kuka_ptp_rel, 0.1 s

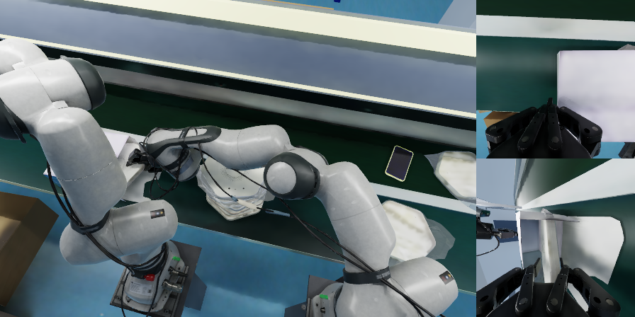R joints 37 71 46 -76 47 171 -14, 298 513 69, -19 83 -53, 7 -53 -85, 45. L joints 30 28 29 -114 -5 132 58, 282 813 103, -19 -1 -98, 4 -100 0, 0. Camera -116 1 1003, 50 12 -86, 23 -97 0

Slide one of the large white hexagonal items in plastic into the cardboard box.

R: PTP_REL {A1 0.72, A2 0.45, A3 -0.69, A4 0.93, A5 -0.37, A6 -0.21, A7 0.57}
R: GRIP(46.5)
L: PTP_REL {A1 0.08, A2 -0.07, A3 -0.05, A4 -0.12, A5 -0.12, A6 0.12, A7 0.02}
